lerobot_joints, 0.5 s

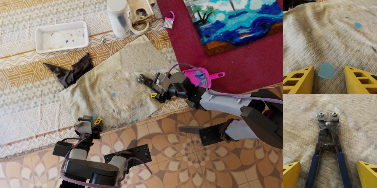R joints 34 95 31 20 -10 -9, 292 5 17, 48 54 -69, 74 -67 0, 85. L joints 63 93 24 -11 60 77, 219 342 15, 80 -33 -50, -35 -93 4, 43. Camera 129 131 802, 18 -5 -98, -26 -97 0
{"right_j1.pos": 34.5, "right_j2.pos": 95.4, "right_j3.pos": 30.9, "right_j4.pos": 20.1, "right_j5.pos": -9.8, "right_j6.pos": -9.3, "right_grip.pos": 91, "left_j1.pos": 62.7, "left_j2.pos": 92.8, "left_j3.pos": 23.6, "left_j4.pos": -11.5, "left_j5.pos": 59.8, "left_j6.pos": 76.6, "left_grip.pos": 46}

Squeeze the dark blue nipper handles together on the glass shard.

{"right_j1.pos": 34.7, "right_j2.pos": 95.9, "right_j3.pos": 30.6, "right_j4.pos": 21.7, "right_j5.pos": -9.5, "right_j6.pos": -9.3, "right_grip.pos": 90, "left_j1.pos": 62.7, "left_j2.pos": 92.9, "left_j3.pos": 22.7, "left_j4.pos": -8.1, "left_j5.pos": 59.0, "left_j6.pos": 76.0, "left_grip.pos": 46}
